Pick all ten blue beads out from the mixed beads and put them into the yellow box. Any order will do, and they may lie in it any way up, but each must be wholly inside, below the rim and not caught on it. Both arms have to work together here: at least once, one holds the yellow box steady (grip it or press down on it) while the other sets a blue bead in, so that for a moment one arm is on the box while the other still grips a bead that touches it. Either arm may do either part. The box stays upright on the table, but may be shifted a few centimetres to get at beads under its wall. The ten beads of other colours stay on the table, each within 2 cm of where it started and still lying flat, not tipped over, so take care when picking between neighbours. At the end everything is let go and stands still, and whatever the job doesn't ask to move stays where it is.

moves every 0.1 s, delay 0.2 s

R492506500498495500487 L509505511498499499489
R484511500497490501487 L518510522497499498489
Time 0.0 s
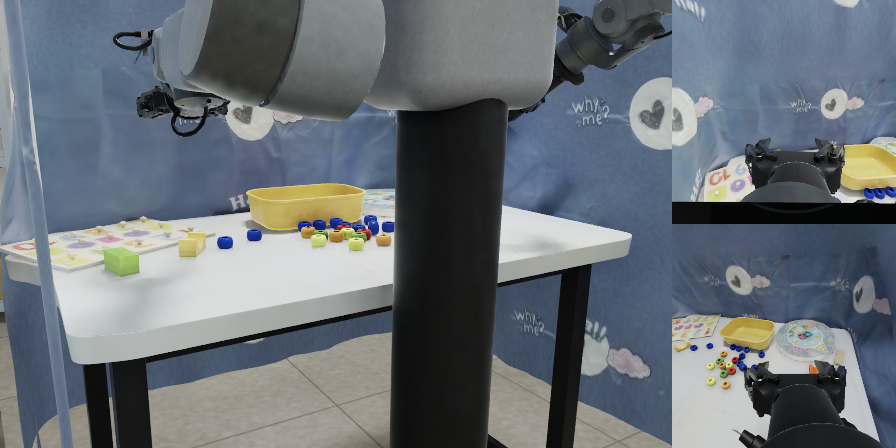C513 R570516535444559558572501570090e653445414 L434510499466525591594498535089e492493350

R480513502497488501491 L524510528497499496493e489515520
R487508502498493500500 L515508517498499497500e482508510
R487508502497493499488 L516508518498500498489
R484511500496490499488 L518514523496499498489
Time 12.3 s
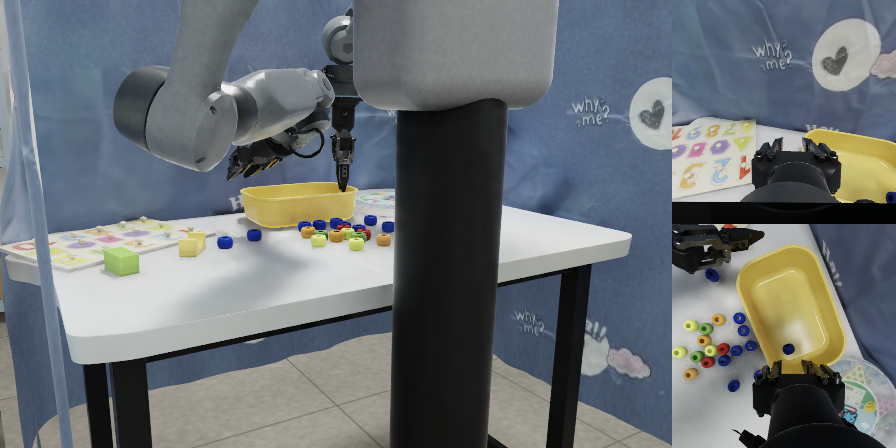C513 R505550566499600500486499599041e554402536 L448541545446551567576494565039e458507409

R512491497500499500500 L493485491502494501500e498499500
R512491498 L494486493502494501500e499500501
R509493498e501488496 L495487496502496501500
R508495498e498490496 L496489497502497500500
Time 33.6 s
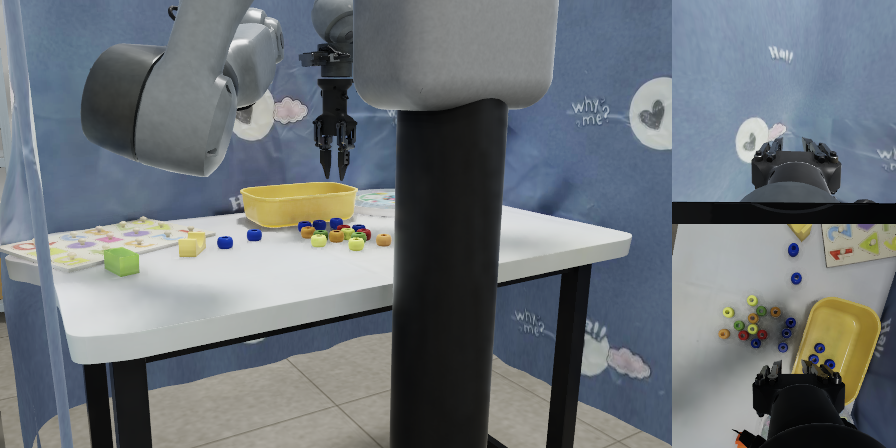C513 R500543544499600499428500570040e575413542 L403492498410509543543500590039e464504377

R516508476
R517512473e501496499
R516512473e495493499
R514518480
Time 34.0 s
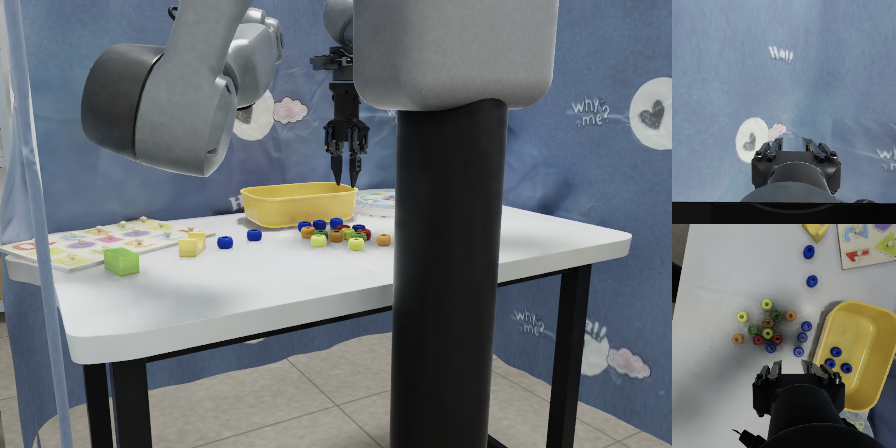C513 R505545536499600500429500571040e577411542 L403492498410509543543500590039e464504377

R511525483500501499500
R510520485e487502500
R505522492e479500498
R500528502
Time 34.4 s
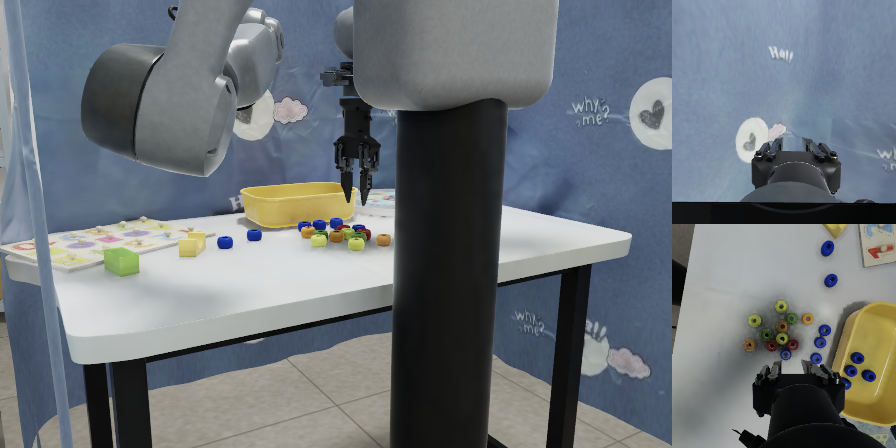C513 R511554526500600498431501572040e574414542 L403492498410509543543500590039e464504377

R502529501
R503526499e480507498
R501517500e478498497
R502510503
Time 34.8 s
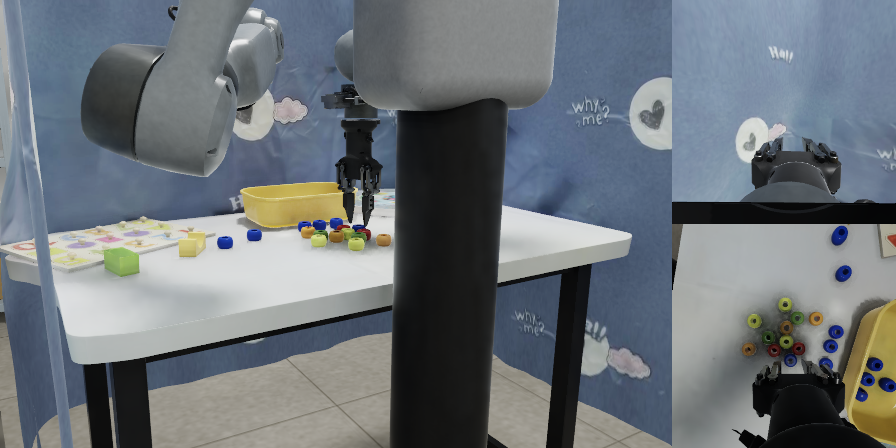C513 R510564526499600498430501572040e567416542 L403492498410509543543500590039e464504377

R500504503501500500491
R500502501500500500491e488492497
R501501500500500500471e485490496
R502501501501499499476
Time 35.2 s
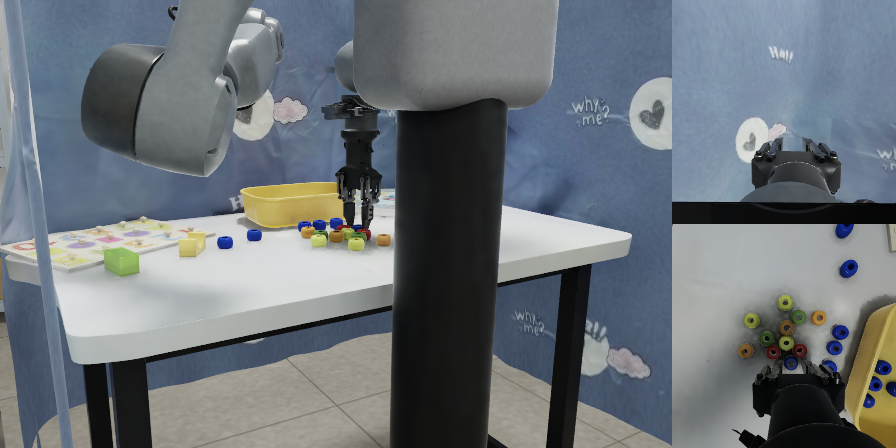C513 R510566527499600498431501572033e562415541 L403492498410509543543500590039e464504377

R504480502500502500483
R507459503500504501483
R486455516500510505483e511460494
R468462526499515506490e500469492
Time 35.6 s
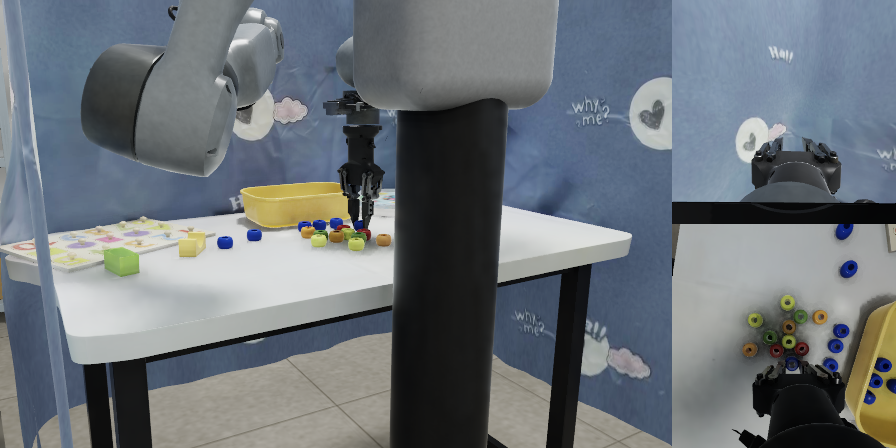C513 R512559527500600498432501573026e562409540 L403492498410509543543500590039e464504377

R461465534501516506490
R459466533500516506490
R475479520500509504490e496488495
R490492511501503502490e494491496
